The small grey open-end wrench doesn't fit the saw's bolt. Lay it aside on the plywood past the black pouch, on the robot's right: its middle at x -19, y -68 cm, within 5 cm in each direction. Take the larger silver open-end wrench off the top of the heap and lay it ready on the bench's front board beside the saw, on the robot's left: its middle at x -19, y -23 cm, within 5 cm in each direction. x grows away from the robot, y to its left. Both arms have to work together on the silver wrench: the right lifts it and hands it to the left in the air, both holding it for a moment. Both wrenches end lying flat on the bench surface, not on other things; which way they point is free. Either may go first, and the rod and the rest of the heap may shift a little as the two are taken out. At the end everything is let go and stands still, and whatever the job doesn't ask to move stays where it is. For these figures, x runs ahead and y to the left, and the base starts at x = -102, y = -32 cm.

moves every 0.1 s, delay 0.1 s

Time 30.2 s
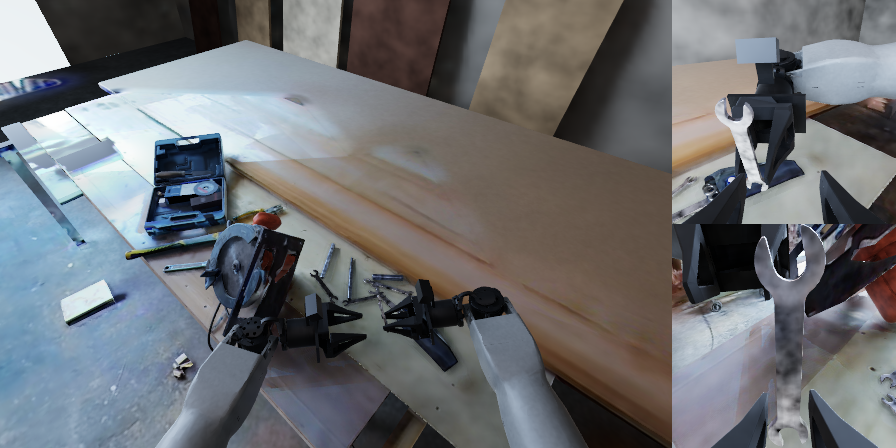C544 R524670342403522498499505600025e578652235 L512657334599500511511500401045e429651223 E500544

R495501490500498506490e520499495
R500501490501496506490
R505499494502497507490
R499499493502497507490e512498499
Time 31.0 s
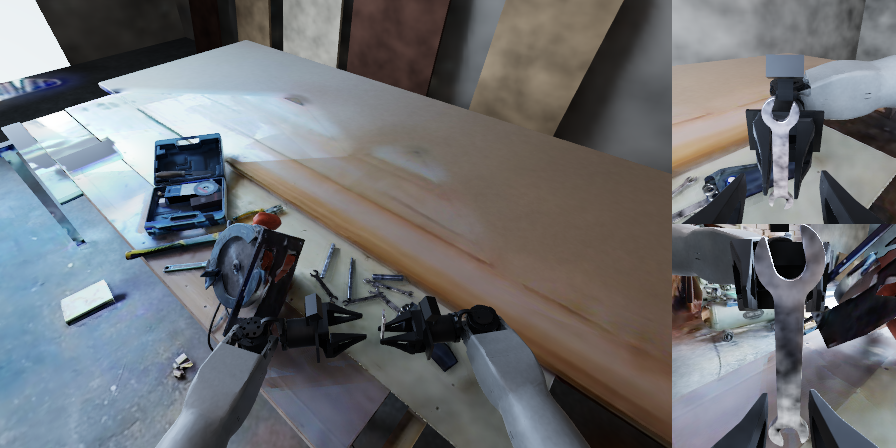C544 R522671335400503491491501600025e584652233 L512657334599500511511500401045e429651223 E500544

R497498499e508498503
R500498499
R504496502
R502496501
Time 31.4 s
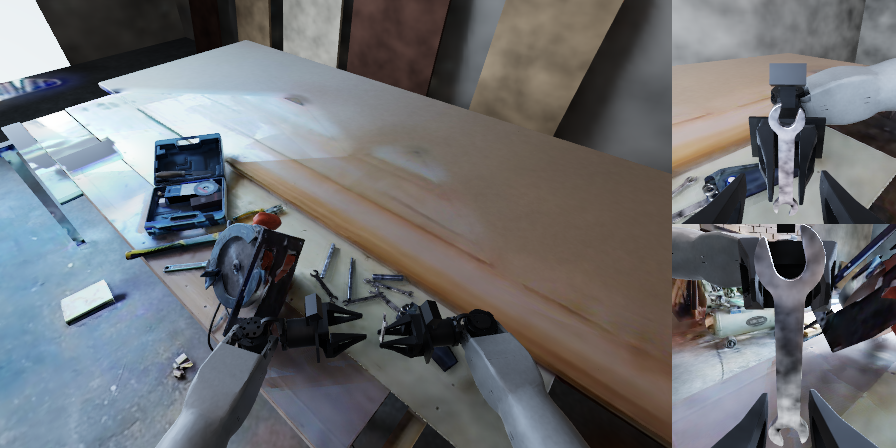C544 R521671335400501491491501600025e585652233 L512657334599500511511500401045e429651223 E500544

R499497500
hold
hold
hold
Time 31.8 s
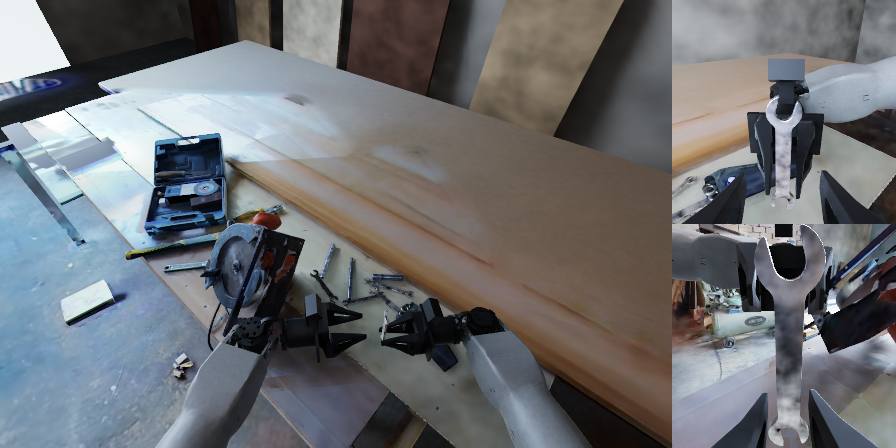C544 R521670335400501491491500600025e586652234 L512657334599500511511500401045e430651223 E500544

L504500501
L507500501
L515501502
L521501502
L521501503
L512499502
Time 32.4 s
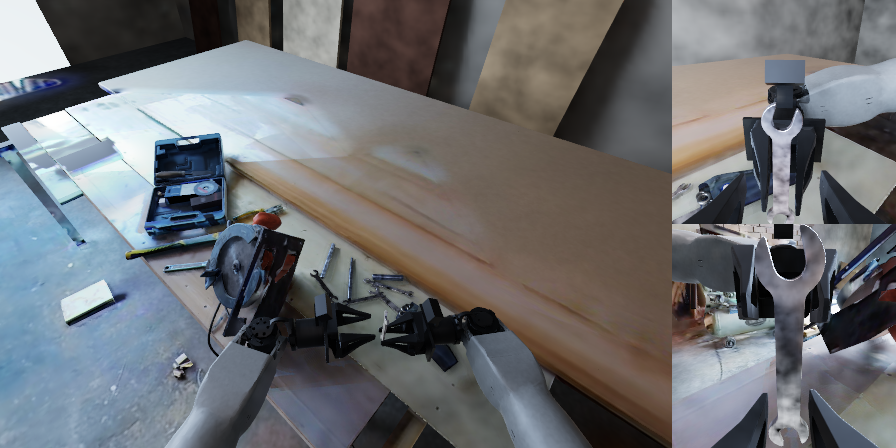C544 R521670335400501491491500600025e586652234 L519657334599499510510500401045e432651224 E500544

L509500503
L509501502
L509501502
L510500501
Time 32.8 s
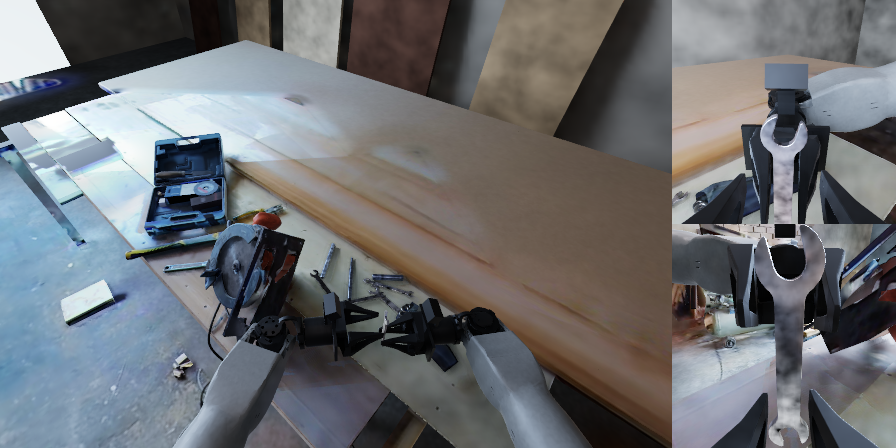C544 R521670335400501491491500600025e586652234 L522657334599499511511500401045e435652225 E500544

L509501501
L506501502
L506500501501500501500
L507500501
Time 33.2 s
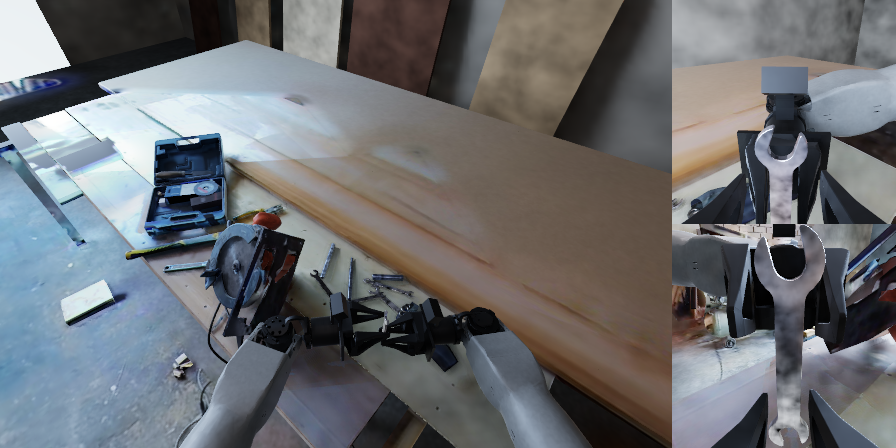C544 R521670335400501491491500600025e586652234 L524657335599500511511500401045e436652226 E500544

L505499501
L503499501
hold
hold
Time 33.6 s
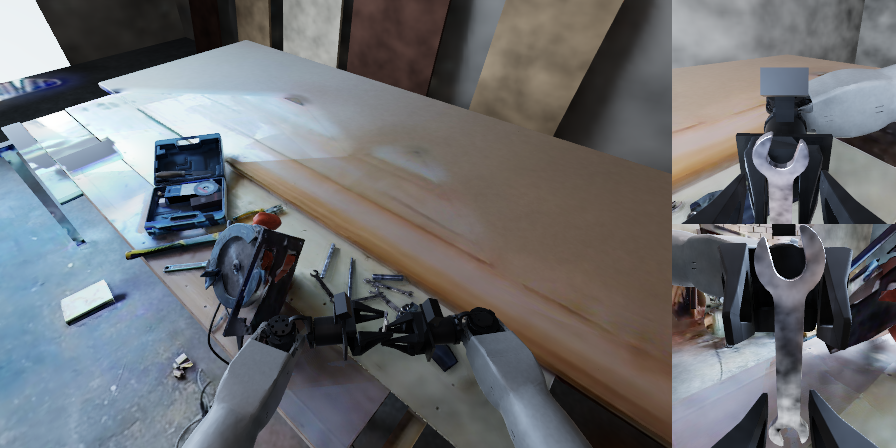C544 R521670335400501491491500600025e586652234 L525657335599500511511501401045e437652226 E500544

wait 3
L500501500500501500460
L500501500500501500460
L500500500500500500469
L500500500500500500474
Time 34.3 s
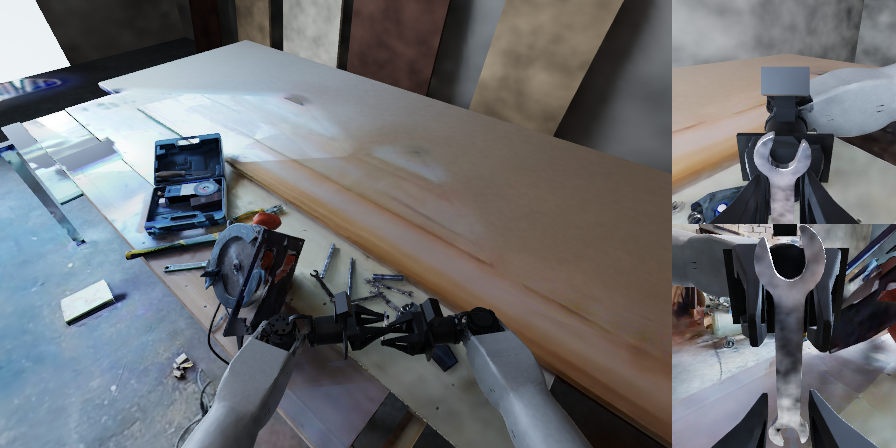C544 R521670335400501491491500600025e586652234 L525657335599500510510501401027e437652227 E500544

L500500499500500500474
L500500499500500500474
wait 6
R500500500500500500514
R500500500500499500510
R500500500500500500509
R500500502
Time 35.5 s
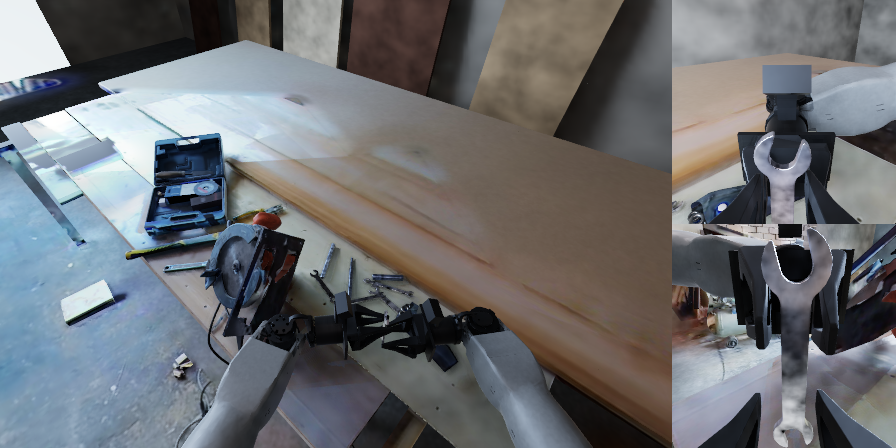C544 R521670334401501489489500599035e586651234 L525657335599500510510501401027e437652227 E500544

hold
hold
R504501502501500496500
R507501502502499491500
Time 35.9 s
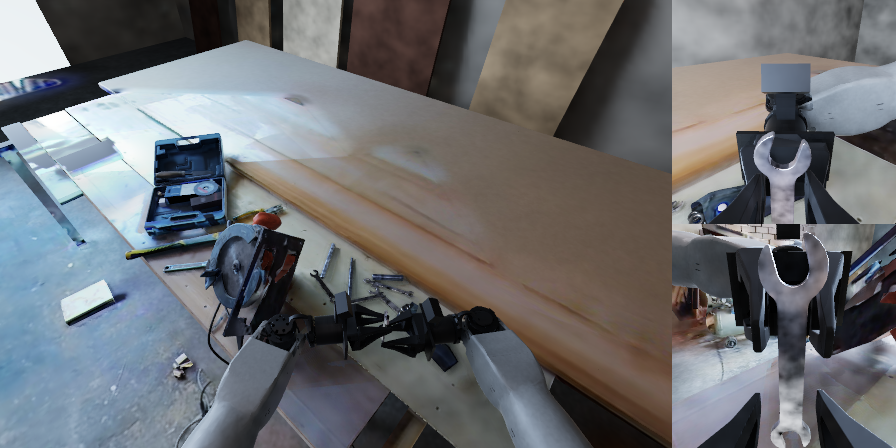C544 R521670335401502490490500599035e588651235 L525657335599500510510501401027e436652227 E500544

R513503509503499485500e533490511 L496500500500501504490
R517502517503499482500e539485520 L493501499500501509490
R516503525504499479500 L485503498501502515490
R512501532505500479500 L475505498501503519490
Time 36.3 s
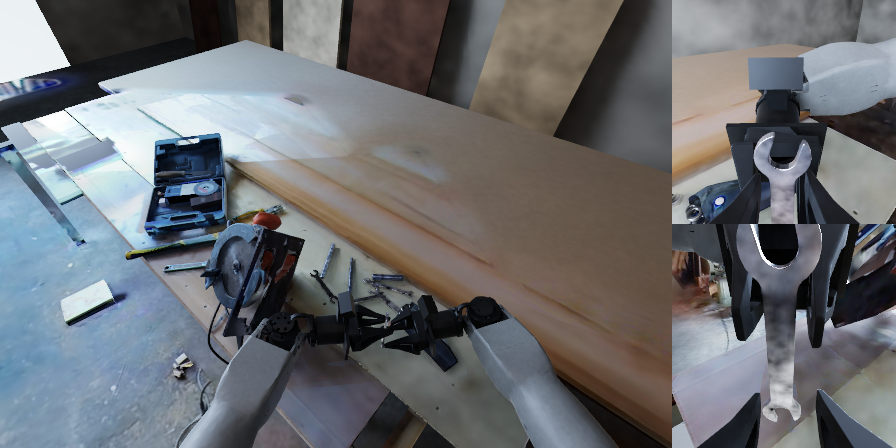C544 R526673339404526488488499599035e596648239 L525658334599511509509501400027e433651228 E500544

R502501530505499480500 L470508499501503520490
R493503526504498481500 L471509499502503520490
R493505526504498481500e506484533 L475512497501503520490
R493505526504499481500e505483533 L477515495501504520490
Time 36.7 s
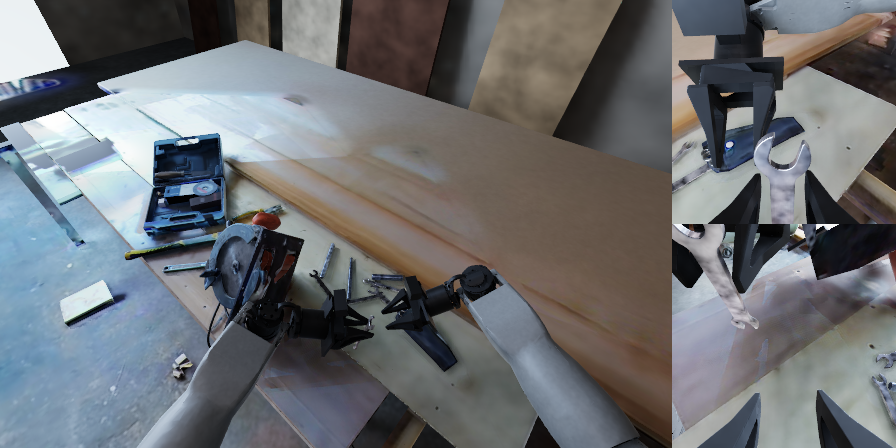C544 R523675348415551488484497599035e599642251 L514663333592538506505504400027e421646231 E500544

R497505528504499480500 L477515497501503520490
R497505528504500481500 L476515499501503520490
R493507527504499481500 L478516499501503520490
R491507525504499481500 L479517499501503520490
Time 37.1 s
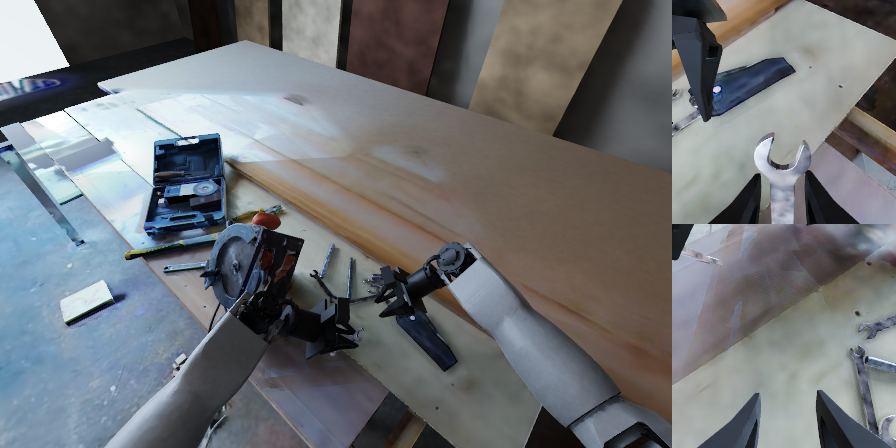C544 R523679358434574490482497598035e598636263 L506670331578563502499505400027e412641235 E500544

R488508523504499481500 L480518499501503520490
R488507524504499482500 L480518499501503519490
R490510524504499482500 L481518500502503519490
R490511523504499481500 L483518500502503520490
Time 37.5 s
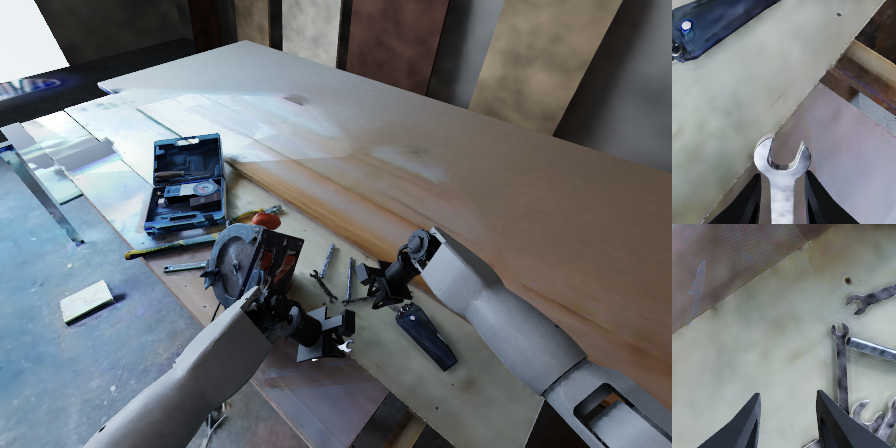C544 R519685366457590493479497598035e592631274 L499679330558582500493505400027e407637240 E500544

R490512521503499481500 L484519501501503520490
R489513520503499482500 L486518502501503519490
R490515519504499482500 L486519503501502519490
R492517516504498481500 L486521503501502520490
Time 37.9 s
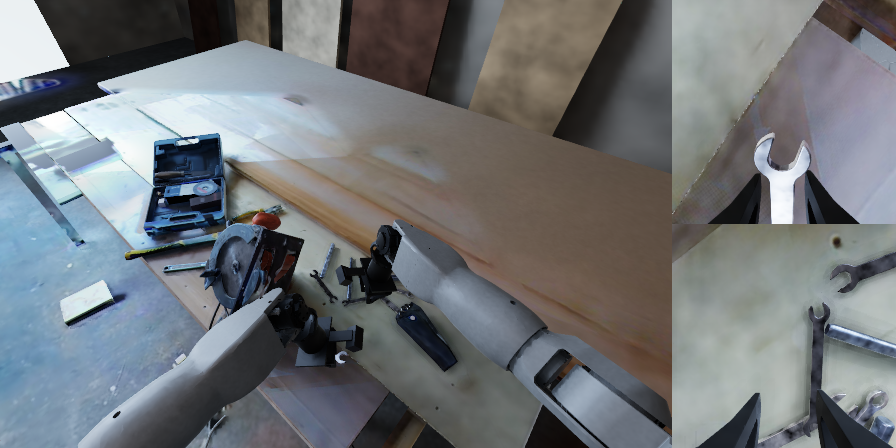C544 R517691373480598497477499597035e583626282 L495687328536593499487504401027e406634246 E500544

R493515512503499485500 L490520503501502518490
R494511508502500491500 L493515505501502515490
R497508506501500494500 L496512504501502512490
R502506504500500496500 L499504504501501506490
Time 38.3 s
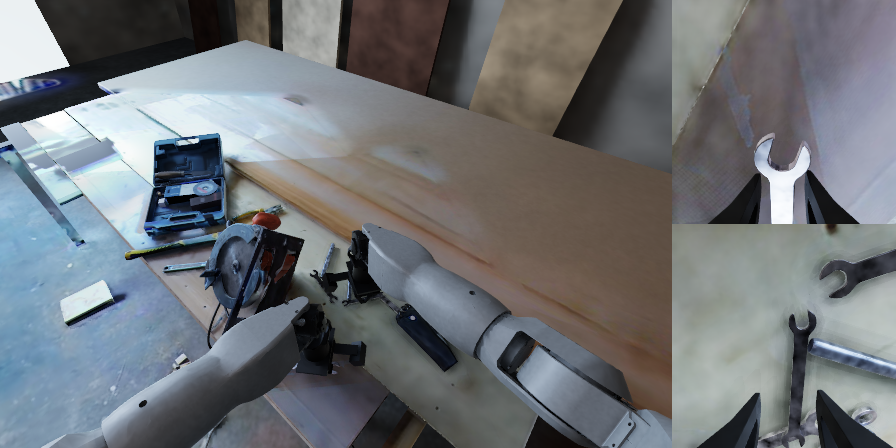C544 R514697377499600500475500597035e573623287 L490697328509600499483501401027e407632253 E500544

R501504503 L499504503501500504490
R500503502 L498507501500500504490
R501503502 L498508501500500505490e508504501
R498502500 L500507500500501505490e509505501
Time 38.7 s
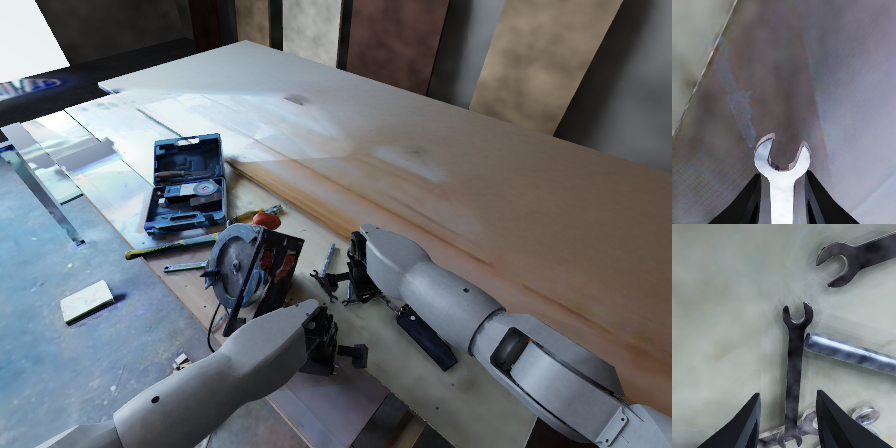C544 R516699378500600499476501597035e571622288 L489699329503600500483500402027e409632255 E500544

R498502501 L502506500500501504490
R499501501 L501507499
R499501500 L499507499
L499504500
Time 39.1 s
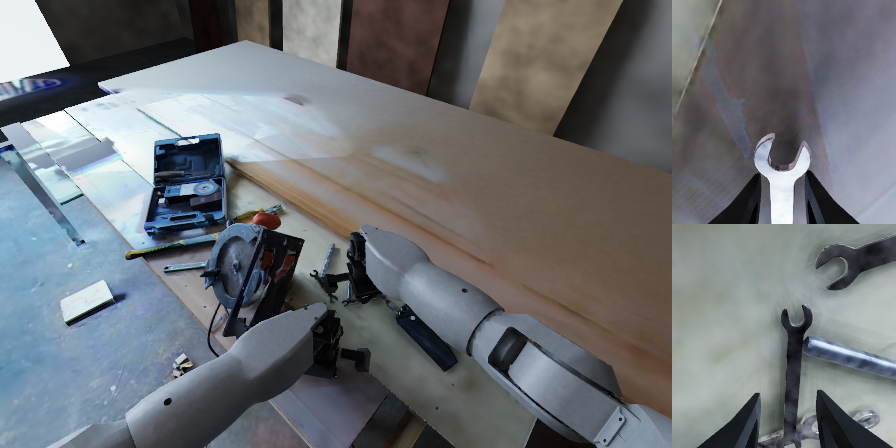C544 R516699378500600500476501597035e571622288 L490701328500600499482499402027e411633255 E500544

hold
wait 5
R499502500501502499500 L500503500
R497505500501504499500 L500506500
R497504499500503500500 L500505500
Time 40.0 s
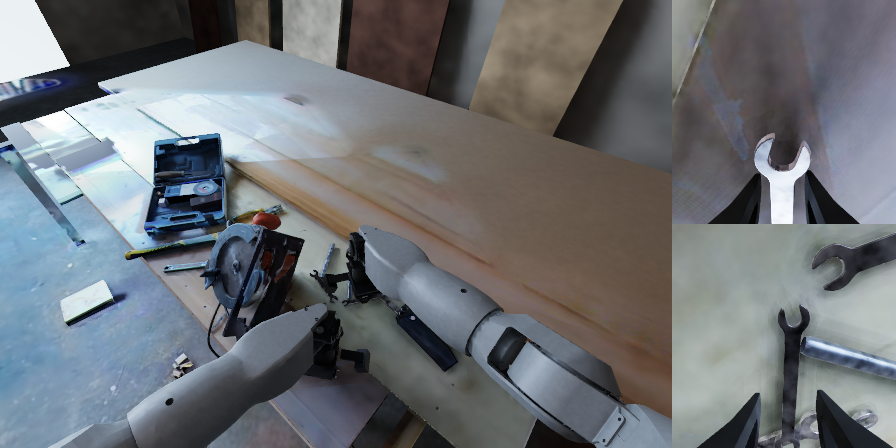C544 R515699378501600501477500597035e570622288 L489702329499600499482499402027e412633255 E500544

R497504499 L500505499
R499507499 L500506500
R500506499 L500506500
R500503498 L500506499e504506493
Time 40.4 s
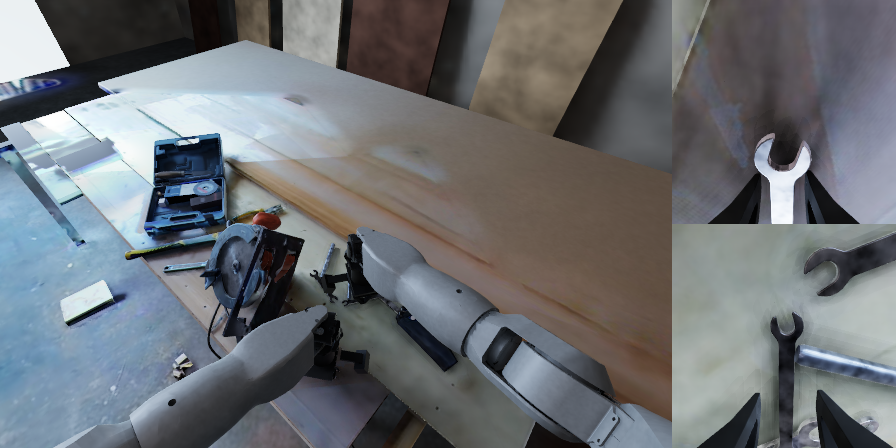C544 R515701379501600501479499598035e569622288 L489704329499600500482499402027e413634255 E500544

R499501498 L501505499e504506493
L501506497
R500500500 L500500500
L500500500
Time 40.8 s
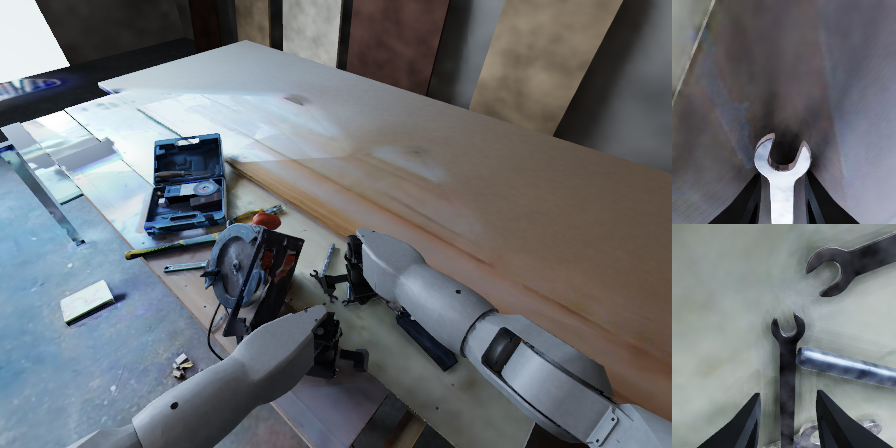C544 R515701379502600501479499598035e568622288 L489705330499600500483500402027e414635254 E500544

hold
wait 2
R500502499 L500500499500500500519
R499505499 L500500499500500500519
R499507498 L500500499500500500517
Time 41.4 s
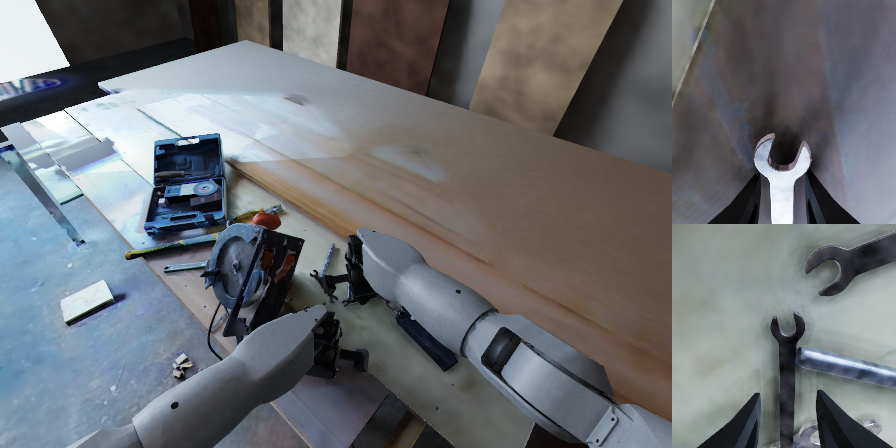C544 R515702379501600501479499598035e568622288 L489705330500600500483500402034e414635254 E500544

R499508497
R499507497 L500497500
R500506498 L500494500
R500504499 L499494500
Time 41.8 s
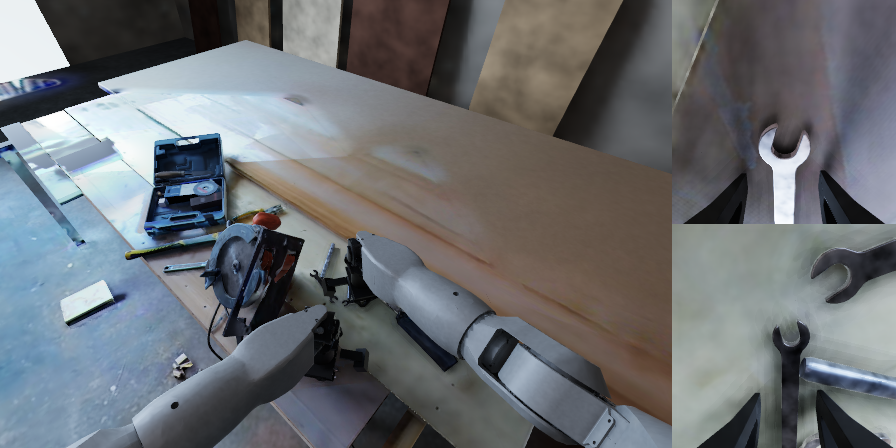C544 R515704378501600501479499598035e567623287 L489704330500600500482500402044e414635254 E500544

R500504499 L500493500
R500500500 L500500500
L500500500
hold
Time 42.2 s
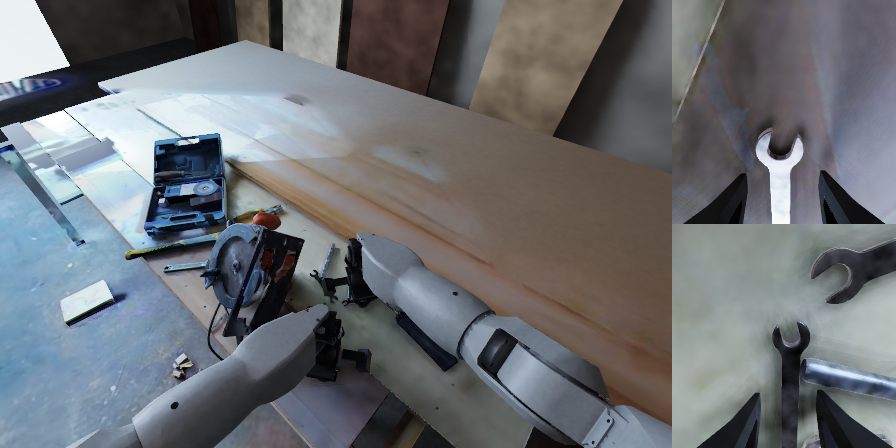C544 R515704378501600500479500598035e567623287 L490703329500600500482500402044e414635254 E500544

hold
L500496500
L500493500
R500500500 L499494501
L498496501
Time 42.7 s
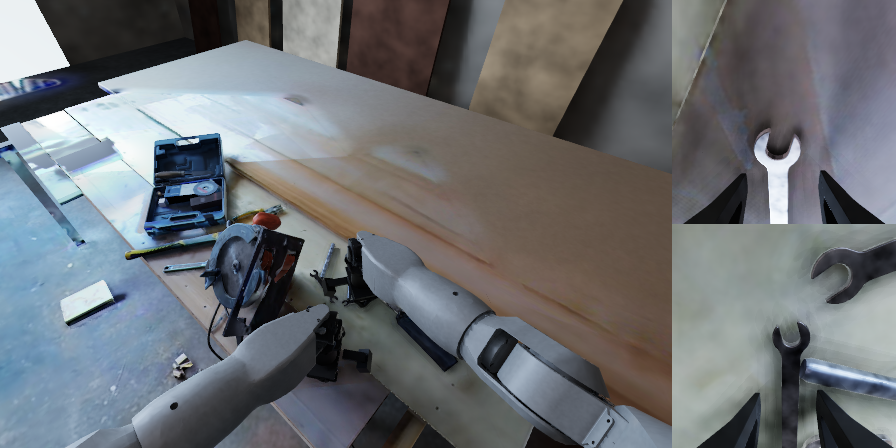C544 R515704378501600500479500598035e567623287 L491702329500600500482500402044e414635254 E500544

L498498501
L499499501
hold
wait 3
R499500499500500500465 L499495500
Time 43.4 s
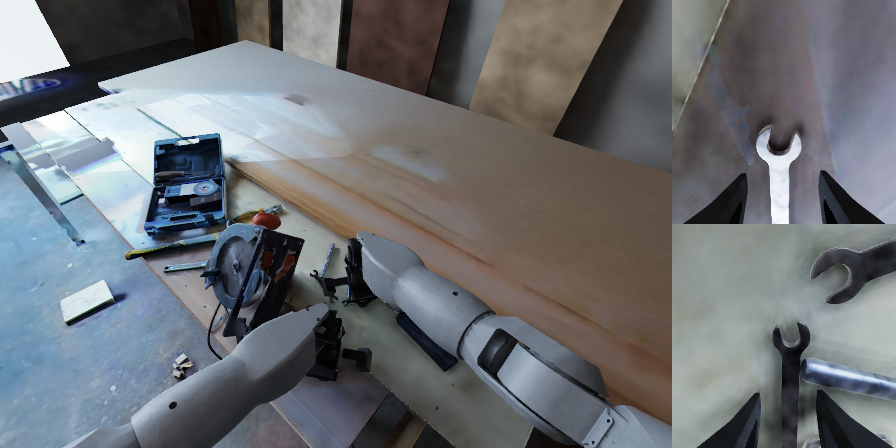C544 R515704378501600501479500598035e567623287 L491702329500600500482500402044e413635254 E500544

R499500499500500500465 L499490500
R501500500500500500479 L500478499
R502499499499500500481 L500468499
R502499497499500500481 L500464496
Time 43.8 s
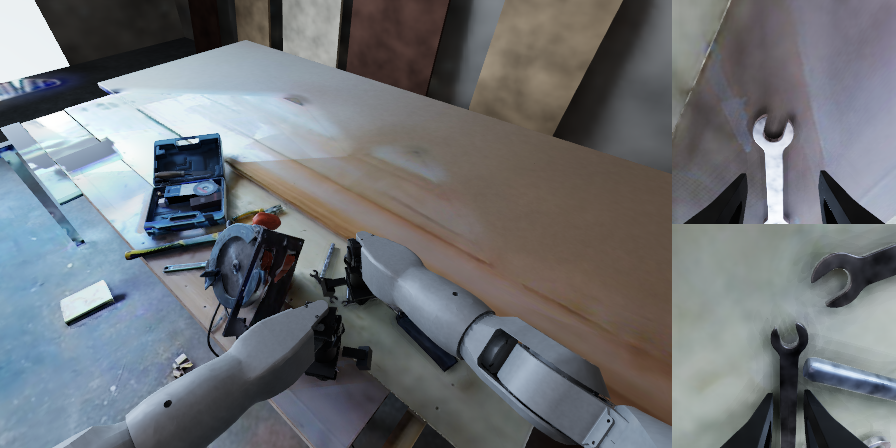C544 R514704378501600501479499598019e568623287 L491695328500600499482499402044e411633255 E500544

R503499494499500500481 L499465494
R504498491 L499471489
R505497489 L499476487
R508488488 L499485489
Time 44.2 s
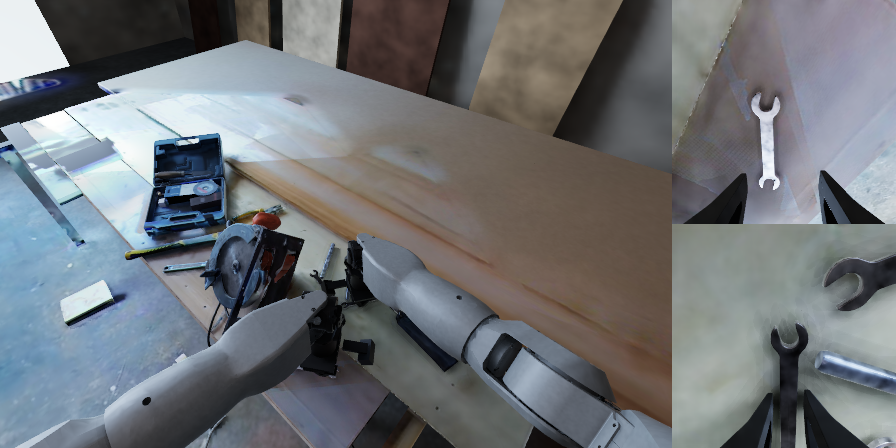C544 R514704375500600501478499598019e571624285 L491682324500600500482500402044e406629256 E500544

R511479488 L499492492e491492503
R520475487500502499490 L499497496e493493504
R528476486500504499490 L498498500
R532478484500505499490 L499498503
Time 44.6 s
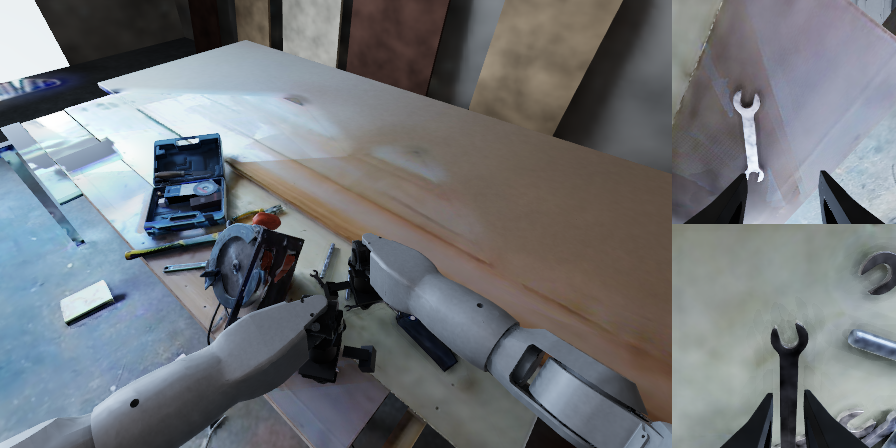C544 R517697370500600501479499598019e580626283 L490681321500600499482499402044e404627257 E500544

R535484482500507499490 L501499502
R536487481500508499490
R536488481499508499490
R537490481499508499490e540496486
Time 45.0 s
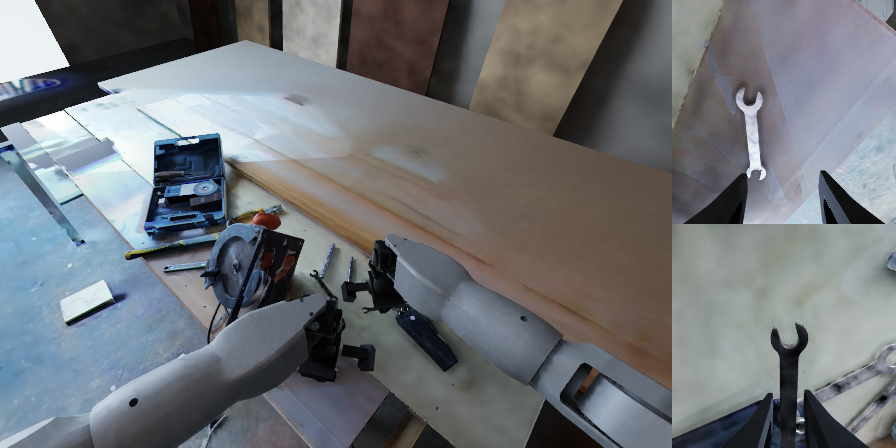C544 R530690362500600500490500599019e597627277 L490681321500600499482499402044e403627257 E500544

R537491483500508499490e539495485 Le497495505
R539492483500508499490 Le497494505
R538493483500509500490 L498499501
R537496480499508500490
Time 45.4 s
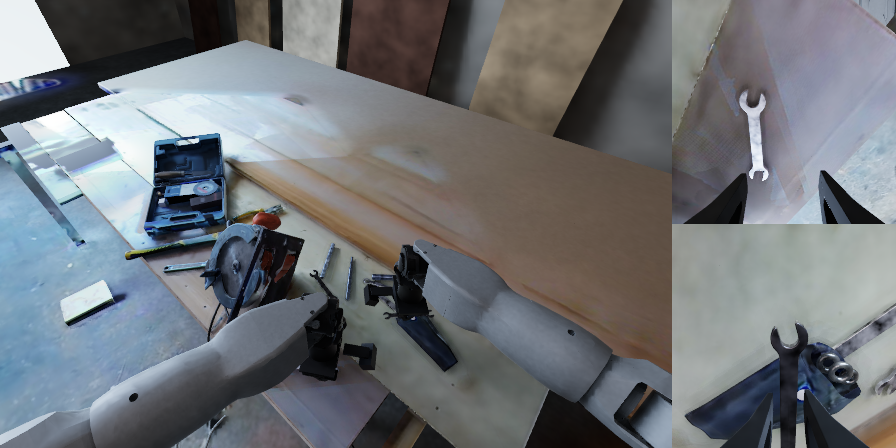C544 R544687355501600501501499600019e610626270 L491680322500600500482500402044e403626258 E500544

R537497479499508500490 L499502498
R537498481499508499490 L500502498
R537498481499508499490
R537499481499509500490
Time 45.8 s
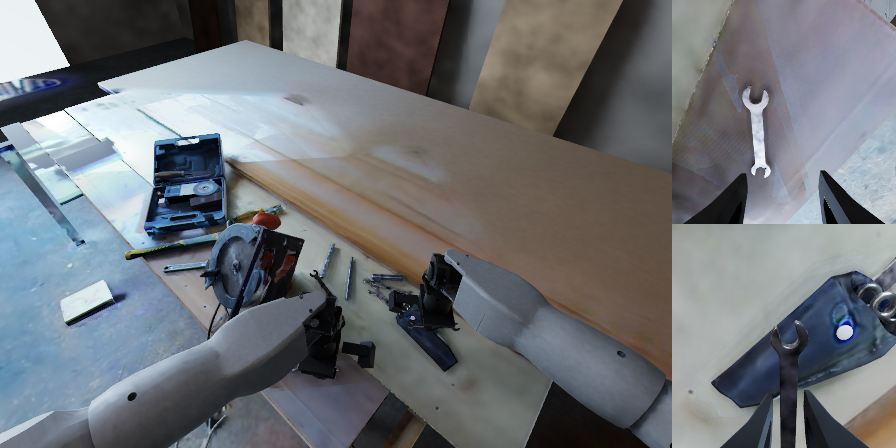C544 R557687348501600500512500599019e621625261 L490680322500600500482500402044e403625258 E500544

R523499488500505500490
R524501488500505499490
R526501485500507500490 Le497495504
R532500483500508500490 Le497495504
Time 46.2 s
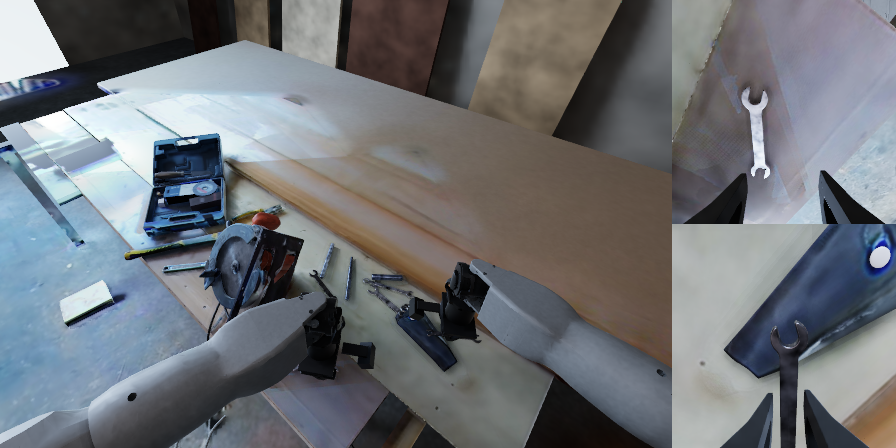C544 R565686342500600501520499598019e629625254 L490681321500600500482500402044e403625258 E500544

R540506481499508499490 L499498501
R538509481499508499490 L499497503
R536509480499508499490e513503469
R532511480499507500490e508506469
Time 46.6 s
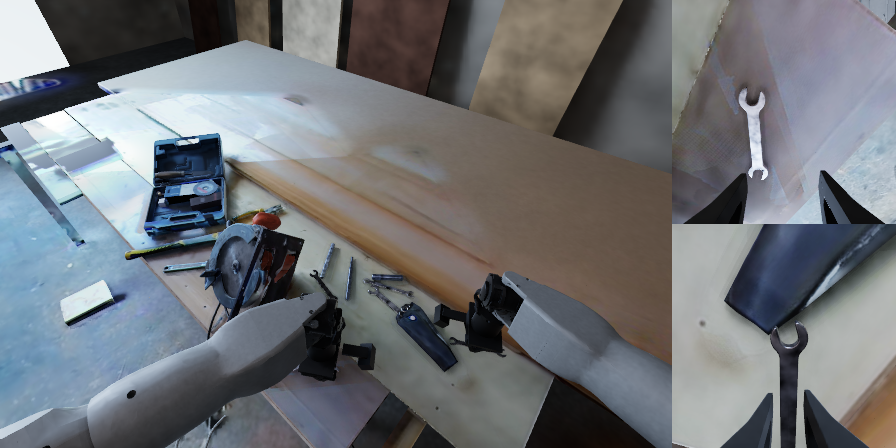C544 R580689336501600501531499595019e635624243 L490680322500600500482500402044e402624259 E500544

R531516480499505500490
R527518479498504500490
R519511486498503500490
R515510493e496508486
